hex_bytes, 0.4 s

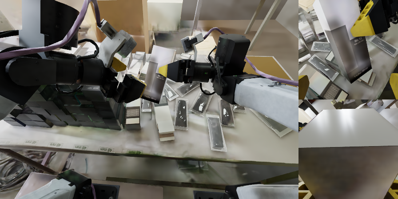R 36 279 340, -97 8 23, 23 60 76, 48. L -56 243 276, 68 56 48, 59 -2 -81, 94. Camera 550, -3 78 63, 100 4 0

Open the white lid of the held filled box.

6FB8287DD86976C49F8AF7F877F89153478797E00F
